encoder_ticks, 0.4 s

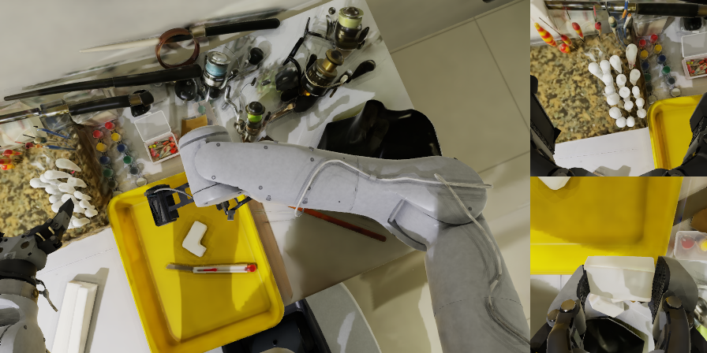R joints -26 -67 17 -88 -33 -26 86, 394 -46 102, 1 11 -99, 100 -5 0, 57. L joints 88 -84 -93 -126 77 -8 -64, 460 242 231, 81 -14 -58, -17 -99 0, 121. Camera 298 -105 907, 9 -5 -99, -39 -92 1
1748,1290,2237,1043,1677,1757,3026,57,3051,1095,985,612,2924,1962,1318,121

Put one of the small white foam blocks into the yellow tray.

1803,1054,2146,1218,1677,1797,2992,51,3051,1095,985,612,2924,1962,1318,121
